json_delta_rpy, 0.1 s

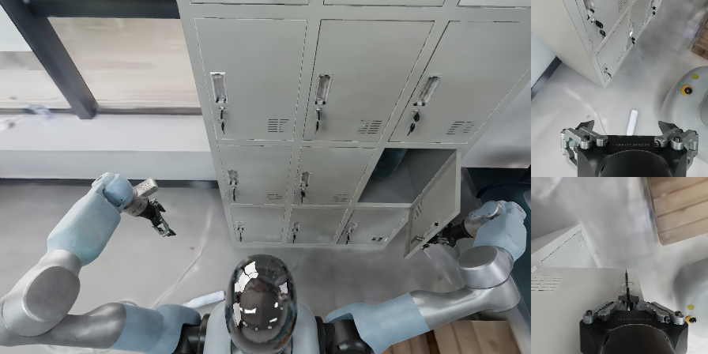R 371 -628 663, 11 36 -93, -95 31 1, 5. L 370 335 790, 14 -26 -96, -85 -52 1, 103. Camera -101 -7 1778, 56 1 -83, 2 -100 0

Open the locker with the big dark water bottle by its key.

{"right": {"position": {"x": -0.5, "y": -2.2, "z": 0.0}, "rotation": {"roll": 0.0, "pitch": 0.0, "yaw": 0.4}, "grip": 0.00}}
